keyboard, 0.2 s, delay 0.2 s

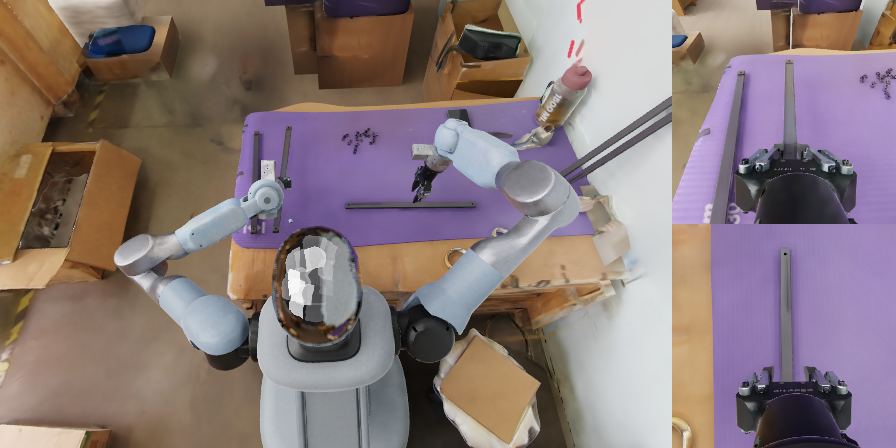R 254 1048 658, -18 98 -1, 0 1 100, 45. L -204 1037 726, 0 71 70, 100 2 -2, 21. Camera 1111, -1 89 46, 100 1 0

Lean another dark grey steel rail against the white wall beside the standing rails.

R> f17 s2 L> x21
